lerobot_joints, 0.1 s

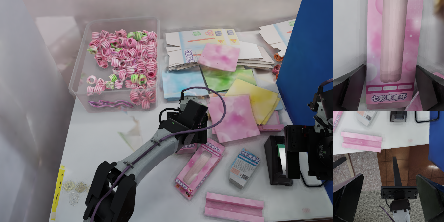R joints 13 86 110 -87 6 12, 274 -258 303, 47 0 -88, -2 -100 -1, 87. L joints -33 149 130 -33 -21 -24, 541 7 25, 68 -3 -74, -4 -100 0, 81. Camera 6 -7 855, 61 9 -79, 5 -100 -7
{"right_j1.pos": 12.8, "right_j2.pos": 85.8, "right_j3.pos": 110.4, "right_j4.pos": -87.3, "right_j5.pos": 5.9, "right_j6.pos": 12.5, "right_grip.pos": 100, "left_j1.pos": -33.5, "left_j2.pos": 148.7, "left_j3.pos": 129.6, "left_j4.pos": -32.8, "left_j5.pos": -20.5, "left_j6.pos": -23.8, "left_grip.pos": 93}

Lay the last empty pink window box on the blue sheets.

{"right_j1.pos": 12.8, "right_j2.pos": 85.8, "right_j3.pos": 110.4, "right_j4.pos": -87.3, "right_j5.pos": 5.9, "right_j6.pos": 12.5, "right_grip.pos": 100, "left_j1.pos": -33.2, "left_j2.pos": 148.3, "left_j3.pos": 128.6, "left_j4.pos": -31.3, "left_j5.pos": -21.4, "left_j6.pos": -22.9, "left_grip.pos": 85}
